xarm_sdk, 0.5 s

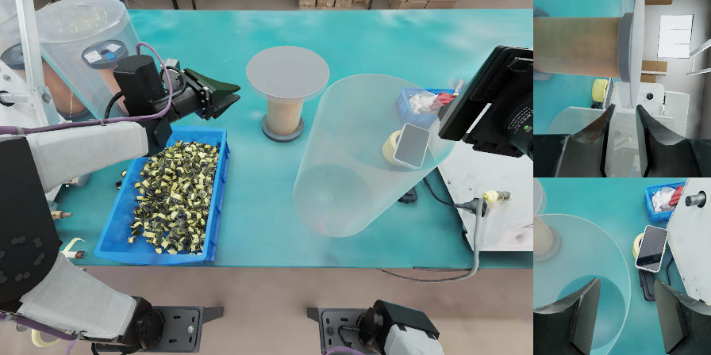R 287 -298 335, 91 -22 -34, -23 -97 1, 56. L 479 69 213, 73 -66 -16, 7 -17 98, 21. Camera 55 -17 558, 49 1 -87, 1 -100 -1
right.set_servo_cartesian([286.6, -298.1, 335.3, 178.5, -70.0, -11.7])
right.set_gripper_position(545)
left.set_servo_cartesian([478.9, 69.2, 212.6, 99.5, -4.5, 46.9])
left.set_gripper_position(202)

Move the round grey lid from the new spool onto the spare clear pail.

right.set_servo_cartesian([287.5, -300.1, 343.5, 179.8, -74.4, -14.0])
right.set_gripper_position(542)
left.set_servo_cartesian([484.0, 51.3, 214.0, 94.6, -0.3, 43.6])
left.set_gripper_position(199)
